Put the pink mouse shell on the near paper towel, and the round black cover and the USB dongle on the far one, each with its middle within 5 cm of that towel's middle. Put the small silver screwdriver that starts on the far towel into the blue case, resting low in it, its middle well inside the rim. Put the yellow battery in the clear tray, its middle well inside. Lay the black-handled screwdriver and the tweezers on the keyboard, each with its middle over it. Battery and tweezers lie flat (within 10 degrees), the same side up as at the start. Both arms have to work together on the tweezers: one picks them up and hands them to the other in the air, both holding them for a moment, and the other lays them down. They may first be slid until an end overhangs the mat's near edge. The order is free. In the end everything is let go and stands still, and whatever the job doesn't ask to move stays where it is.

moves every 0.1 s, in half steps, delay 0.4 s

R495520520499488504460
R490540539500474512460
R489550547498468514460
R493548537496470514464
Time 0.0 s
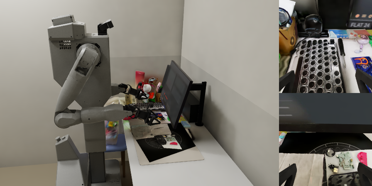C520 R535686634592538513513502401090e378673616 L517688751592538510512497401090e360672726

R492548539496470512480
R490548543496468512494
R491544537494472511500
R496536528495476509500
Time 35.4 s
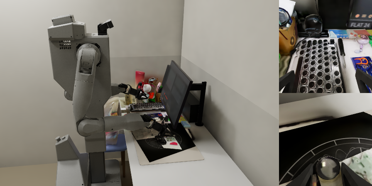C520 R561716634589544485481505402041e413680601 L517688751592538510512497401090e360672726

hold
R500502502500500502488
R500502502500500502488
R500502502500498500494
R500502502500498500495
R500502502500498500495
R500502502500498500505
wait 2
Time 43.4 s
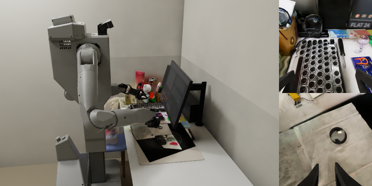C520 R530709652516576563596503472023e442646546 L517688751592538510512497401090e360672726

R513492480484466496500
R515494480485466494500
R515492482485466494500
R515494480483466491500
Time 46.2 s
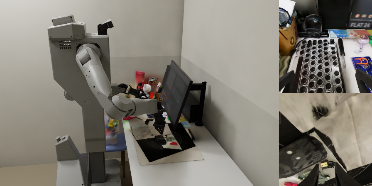C520 R542712631524597505529488595023e469628544 L517688751592538510512497401090e360672726

hold
R507500495499490492500
R509500491498480484500
R506502487498480486500
R504504484498480486500
R508504485498478484500
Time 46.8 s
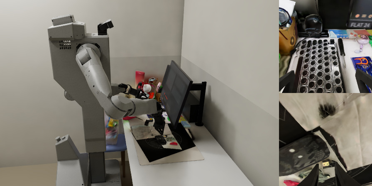C520 R542711631527596506525488596023e468627542 L517688751592538510512497401090e360672726

R502506486498480486500
R498506488499490494500
R493506495
R494504499
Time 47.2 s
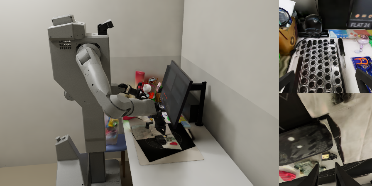C520 R545711629538592510508486599023e466625540 L517688751592538510512497401090e360672726

R494504501
R494504501
R494504501
R496504499
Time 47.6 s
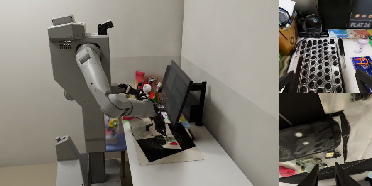C520 R546711628540591511503487599023e465623539 L517688751592538510512497401090e360672726

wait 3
R502506502496496497500
R503510505495492495500
R505512511495490495500
R508510515495490493500
R508508515495492493500
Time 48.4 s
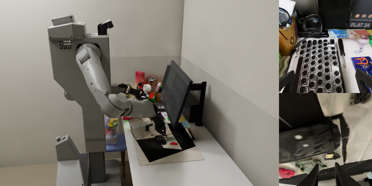C520 R545712628540591511502487599023e465624539 L517688751592538510512497401090e360672726

R505504511
R505500507
R508498503
R506498503
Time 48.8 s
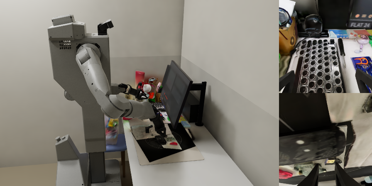C520 R545715628543590509495492600023e465625540 L517688751592538510512497401090e360672726

R505496505
R504496503
R502498502
hold
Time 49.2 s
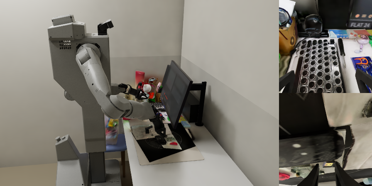C520 R545715629543590509495492600023e465625540 L517688751592538510512497401090e360672726

hold
R500506502
R502512502
R502514502
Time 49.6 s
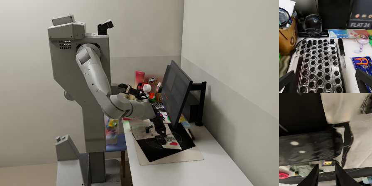C520 R546715629543590510495492600023e466625540 L517688751592538510512497401090e360672726

R500510502
R498506500
R498504500
R498504500
hold
R498504498
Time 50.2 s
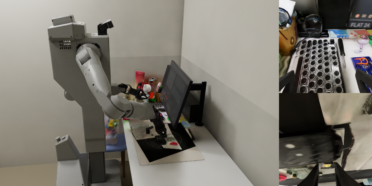C520 R547716630544590510494492600023e466626541 L517688751592538510512497401090e360672726

R498502500
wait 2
R498500498500500500484
R498500500500500500484
R498500500500500500493
R498502498500500500495
R498502498500500500495
R498500500500500500495
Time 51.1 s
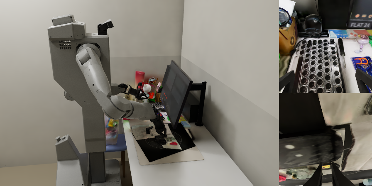C520 R547716630544590510494492600012e466626541 L517688751592538510512497401090e360672726

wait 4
R493484507
R488466512
R482470538
R486484557
R483494574
